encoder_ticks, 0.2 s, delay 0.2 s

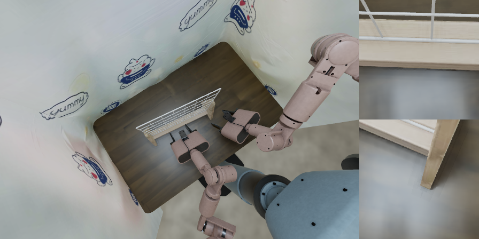R joints 0 105 135 102 -137 66 134, 385 -86 148, 57 9 -82, 16 -99 -1, 82. L joints -90 -109 149 -109 40 92 -31, 472 110 121, 66 -11 -74, -21 -98 -4, 82. Camera 399 164 961, 14 -11 -98, -65 -76 0
2049,3243,3581,3206,487,2794,3567,82,1028,803,3745,804,2504,3092,1697,82

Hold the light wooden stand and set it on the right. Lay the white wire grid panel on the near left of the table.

2049,3243,3581,3206,487,2794,3567,82,1055,807,3774,802,2517,3045,1682,82
